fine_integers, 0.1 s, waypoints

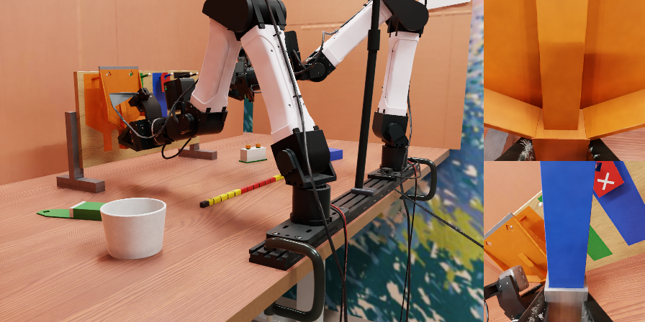R 385 -20 236, 93 34 -15, 18 -76 -62, 22. L 516 154 115, 98 3 -22, 3 -100 0, 27. Camera -320 965 277, 53 -83 -19, -84 -54 0
38512,-1973,23636,-19687,3258,-14837,2204,51552,15395,11542,-24372,-454,-19537,2653

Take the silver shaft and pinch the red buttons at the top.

38507,-1944,23679,-19703,3233,-14846,0,52385,15455,11323,-24392,-155,-19499,0
